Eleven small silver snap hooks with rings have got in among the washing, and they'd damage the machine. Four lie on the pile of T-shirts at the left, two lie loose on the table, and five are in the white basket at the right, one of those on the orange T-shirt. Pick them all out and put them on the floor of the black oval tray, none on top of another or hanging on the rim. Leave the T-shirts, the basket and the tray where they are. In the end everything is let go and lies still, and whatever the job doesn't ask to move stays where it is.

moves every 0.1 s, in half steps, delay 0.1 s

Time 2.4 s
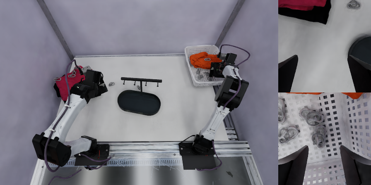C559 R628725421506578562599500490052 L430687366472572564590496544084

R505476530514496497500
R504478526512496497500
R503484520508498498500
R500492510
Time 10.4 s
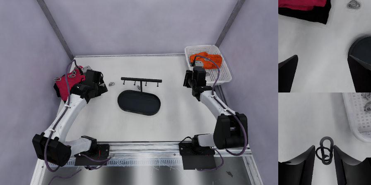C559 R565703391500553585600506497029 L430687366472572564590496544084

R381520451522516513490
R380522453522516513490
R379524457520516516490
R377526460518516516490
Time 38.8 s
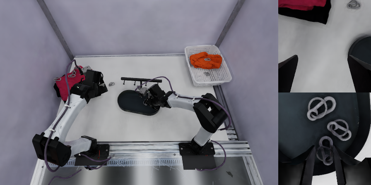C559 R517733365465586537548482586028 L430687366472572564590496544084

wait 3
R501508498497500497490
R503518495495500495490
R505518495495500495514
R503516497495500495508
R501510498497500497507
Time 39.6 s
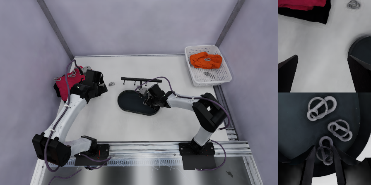C559 R517734365466587536548483586038 L430687366472572564590496544084

R501506498
R502506500
R502506500
R502506500
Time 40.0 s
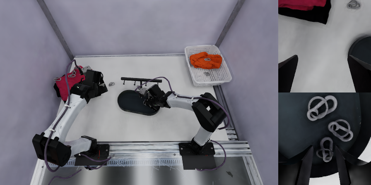C559 R518734365466587536548483586036 L430687366472572564590496544084

R500488500500500502500
R499470502506500507500
R511444495506498507500
R523418486508498508500
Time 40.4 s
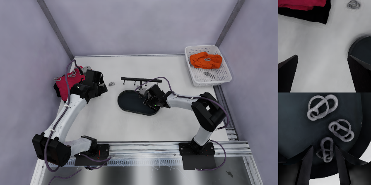C559 R518734365466587536548482586036 L430687366472572564590496544084

R553386471503502505500
R579374454497506503500
R599370459492518502500
R606370470491528506500
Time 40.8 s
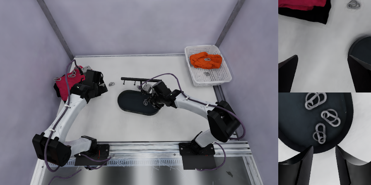C559 R525715363463583542552481583036 L430687366472572564590496544084

R609392507492540510506
R613418532492552516506
R619458558490558517508
R620482572490558517500
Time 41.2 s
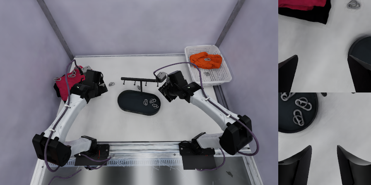C559 R542698370470580553573483566042 L430687366472572564590496544084

R616492581494556518506
R612494590496552519500
R609488595502548518505
R607480604511548518500
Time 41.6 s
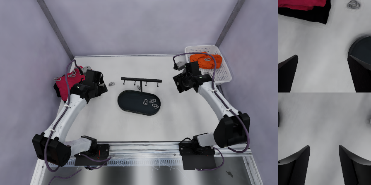C559 R563699383485581557591490540048 L430687366472572564590496544084

R605476610517546519505
R608478614519544518500
R613480617522544515506
R614482621524544515500
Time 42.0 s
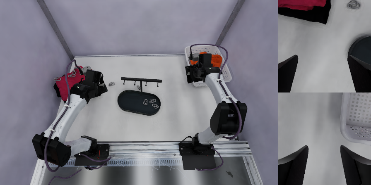C559 R581698398495578563599493515054 L430687366472572564590496544084

R615488618528544512506
R618492620529544509500
R619504617531542507506
R623512616530542505500
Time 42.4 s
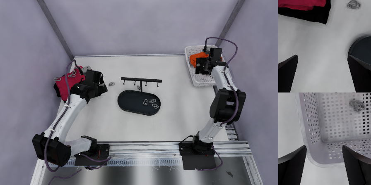C559 R599701415507572569600498493060 L430687366472572564590496544084

R617532607528538504506
R613548600525536502500
R593558585519528502500
R577562572515522501500
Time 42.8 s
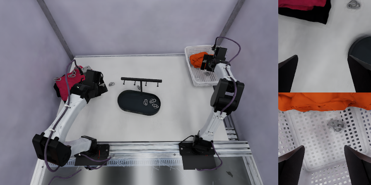C559 R616713428518569570597501475066 L430687366472572564590496544084

R553548559512516499500
R541536550512510499500
R530516540510508500500
R527504535510506500500
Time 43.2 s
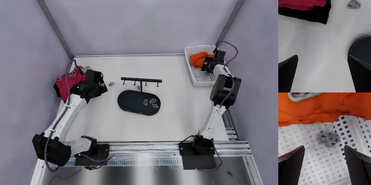C559 R621725434521569569595501470066 L430687366472572564590496544084

R521492526510504498500
R517486519510504498500
R515484511508504498500
R515484511508504498500
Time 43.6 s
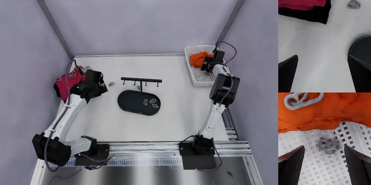C559 R621726436521569570595502470066 L430687366472572564590496544084

R516484508508504498500
R514484509508504498500
R513486509508502498500
R508488506
R505492505
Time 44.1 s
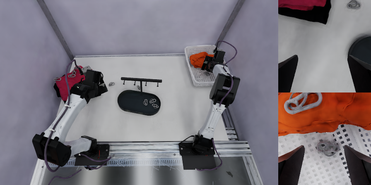C559 R623725437522566571595502469066 L430687366472572564590496544084

R500494502
hold
hold
hold
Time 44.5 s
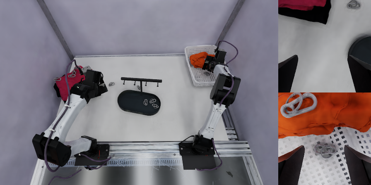C559 R624724437523566572595502468066 L430687366472572564590496544084

hold
R499510496504496499500
R501522496509494496500
R498538492506494499500
R492556485498494500500
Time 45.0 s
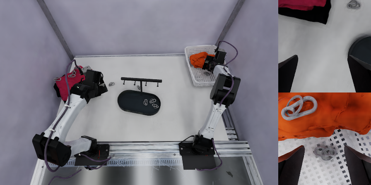C559 R624726438523564574595502468066 L430687366472572564590496544084

R491546490494494501500
R494548491494494501500
R490556486490494502500
R490558484488494503500
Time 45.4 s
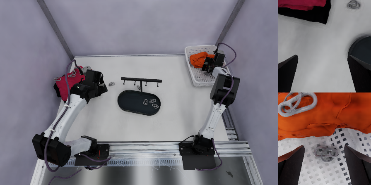C559 R624728438523562575595502468066 L430687366472572564590496544084

R489552482488494503500
R492544483490494502500
R492540483490494502500
R490538484490494502500
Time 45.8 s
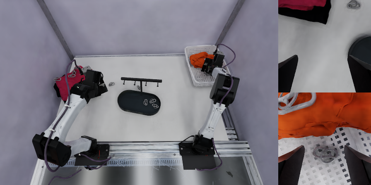C559 R624730438523563574595502468066 L430687366472572564590496544084

R490538484490494502500
R490538484490494502500
R492538483490494502500
R492530485492496502500
R496516493
hold
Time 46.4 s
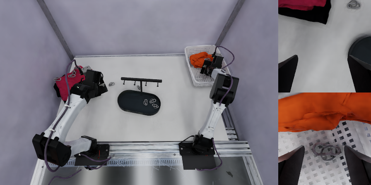C559 R623735436521567572595502470066 L430687366472572564590496544084

R500494500
R500496500
R500496500
R500496500
R500496500
R502496500
R502496500
R500496500
R500496500
R500496500
R502496500
R502496500
R500496500
R500496500
hold
R500496500500500500460
R500496500500500500460
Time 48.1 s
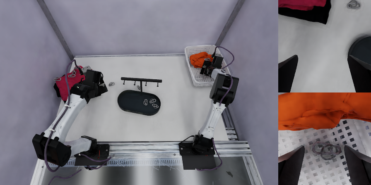C559 R622735436520567572596502471057 L430687366472572564590496544084

R500496500500500500460
R502496500500500500460
R500496500500500500460
R500496500500500500460
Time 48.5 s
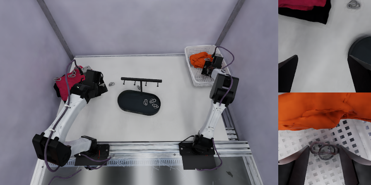C559 R622735436520567572596502471048 L430687366472572564590496544084

R500480500504500499490
R500464498508500498490
R497434495509500496490
R496404491513500495490
R477366473511502495490
R460346452509504496490
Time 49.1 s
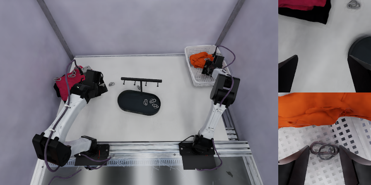C559 R622727434521565573596502471048 L430687366472572564590496544084

R430360422501506498490
R403384406496506501490
R378424396490506502490
R372452389486506503490
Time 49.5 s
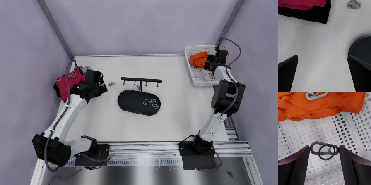C559 R611703422523562575595501470048 L430687366472572564590496544084

R376474386486508503490
R379482385488510503490
R382490387492512502490
R380496389494514501490
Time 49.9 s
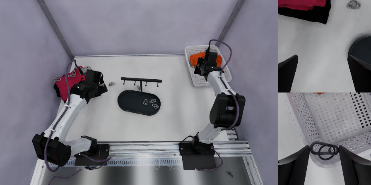C559 R590697405521565573596500472048 L430687366472572564590496544084

R379508392494516501490
R381516393496516501490
R382528395496518501490
R386534396499518502490
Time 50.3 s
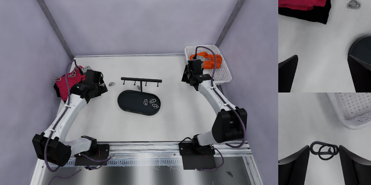C559 R567697389519567572596501473048 L430687366472572564590496544084

R384538405499518502490
R386540410500518502490
R384542419500518502490
R383546424500518500490
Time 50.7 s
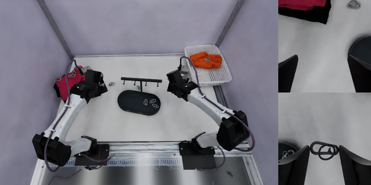C559 R544700375515567572597505475048 L430687366472572564590496544084

R377548435500516500490
R370536449502516501490
R358520467508514506490
R351518479510512508490
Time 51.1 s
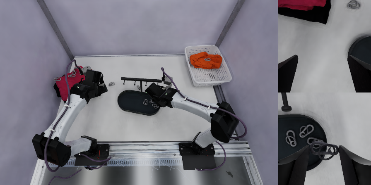C559 R522708364514571569597505476048 L430687366472572564590496544084

R350536491510510508490
R348552502510506506490
R394576513508506498490
R435592520506506490490
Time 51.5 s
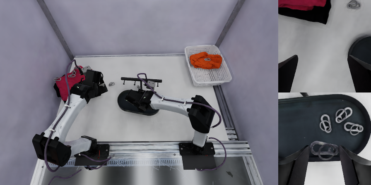C559 R497716362510571570597509476048 L430687366472572564590496544084

R484586518502508483490
R504574516504506481490
R508548515504506485490
R508532515505504488490
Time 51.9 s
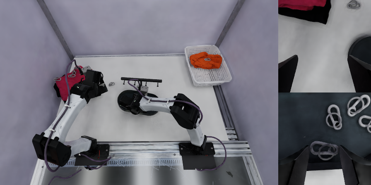C559 R496729362517573566597500475048 L430687366472572564590496544084

R508518515508504490490
R506512515508504492490
R505508513508504492490
R506508515508504492490
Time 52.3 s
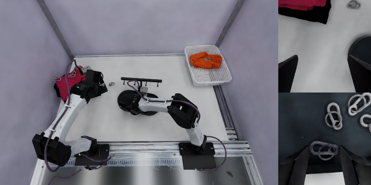C559 R496731362517573566597499475048 L430687366472572564590496544084

R506508515508504492490
R506506515508504492490
R505504511509504494490
R502498510507504496490
R501494506
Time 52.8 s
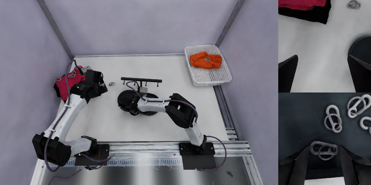C559 R497732363521570568596497474048 L430687366472572564590496544084

R500496502
hold
R505504495
R503504495
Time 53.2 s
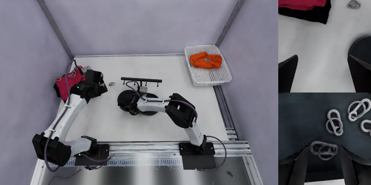C559 R496731364521569569596499472048 L430687366472572564590496544084

R503504495
R503504495
R501504496
R501502496
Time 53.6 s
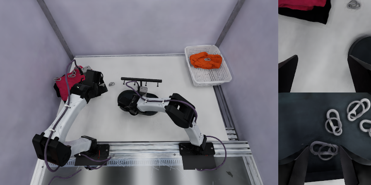C559 R497731364521569569596498472048 L430687366472572564590496544084

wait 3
R501516498495498497490
R505528495495498495490
R505528495495498495514
R503522495495498495508
R503512495497498497508
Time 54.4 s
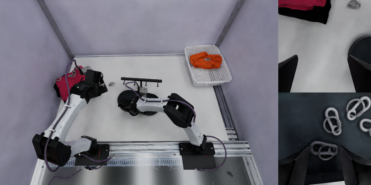C559 R497734364523569568596495473058 L430687366472572564590496544084

R501508498
R501506498
R500506498
R501506498
R498490499499498502500
R494476499502498508500
R499444502505498511500
R501412506508496515500
R541388507513492511500
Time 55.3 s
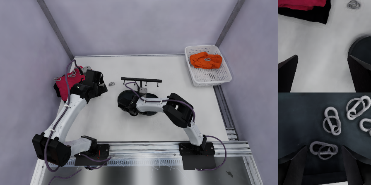C559 R497732364522569569596496473056 L430687366472572564590496544084

R580374509516488506500
R624390519516482498500
R637404537517480496500
R636422553517478496500
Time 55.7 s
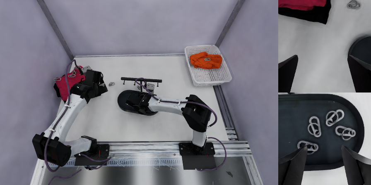C559 R513717364517566573598498479056 L430687366472572564590496544084

R628434560516476496500
R614440569514474499500
R605444577515472501500
R598446589515472503500
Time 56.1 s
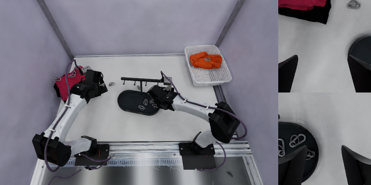C559 R538710372517563576598494483056 L430687366472572564590496544084

R593448597515472503500
R586448607515472504500
R581448612515470504500
R574448618516470506505
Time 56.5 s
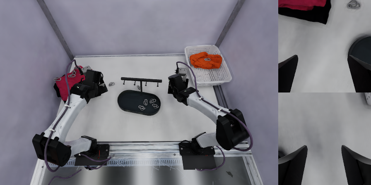C559 R559707385516562577599494485056 L430687366472572564590496544084

R570444627518470506505
R563436641520470507505
R562430645522472507500
R566432646524472506500
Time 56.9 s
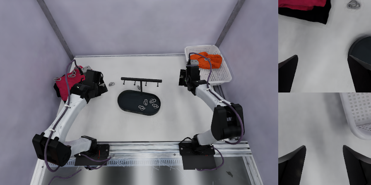C559 R575706401512563576599495489062 L430687366472572564590496544084

R568434646524474505500
R574438643524474505500
R576440642524474505500
R583446636522476505500
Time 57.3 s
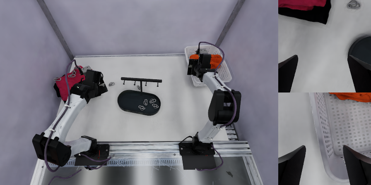C559 R589703421506561579600498494062 L430687366472572564590496544084

R587454629521476503500
R593464621519478504500
R596472615519480502500
R587478602519482502500
